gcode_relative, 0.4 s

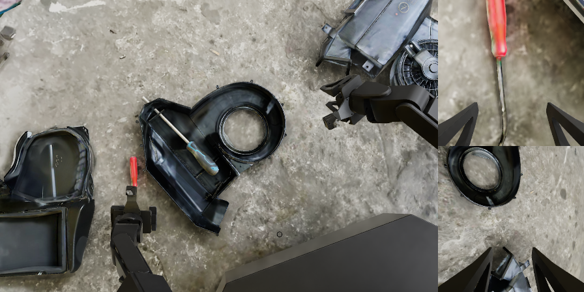R 531 -146 273, 45 43 -78, 83 12 55, 45. L 437 422 25, 35 -13 -93, -36 -93 -1, 79. Camera 373 196 1465, 11 -4 -99, -34 -94 0

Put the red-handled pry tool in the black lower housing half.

T1 G91 G1 X0.0 Y0.0 Z0.0 A0.0 B0.0 C0.0 S45.0
T2 G91 G1 X-7.7 Y-3.5 Z-5.8 A0.0 B0.0 C0.0 S79.9
